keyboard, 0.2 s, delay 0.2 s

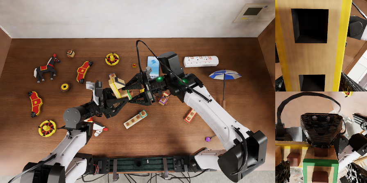R -27 568 231, -94 25 -22, 33 85 -42, 62. L -41 572 228, 92 -19 34, 20 -51 -84, 53. Camera 860, 1 92 39, 100 -1 0

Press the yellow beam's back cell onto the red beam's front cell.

R> d1 L> x41
